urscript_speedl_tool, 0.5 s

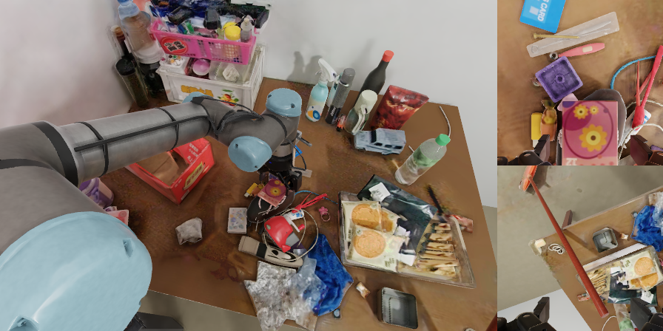R 388 375 -105, 28 88 38, -80 -1 61, 88. L 80 722 363, 1 99 -15, 80 -10 -59, 87. Camera 809, 0 86 52, 100 0 0

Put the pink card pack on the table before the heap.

speedl(in_tool([0.000, 0.000, 0.000, 0.00, 0.00, 0.00]), a=5) # right
rq_move(0) # right
speedl(in_tool([0.000, 0.000, 0.013, 0.00, 0.00, 0.00]), a=5) # left
rq_move(0) # left
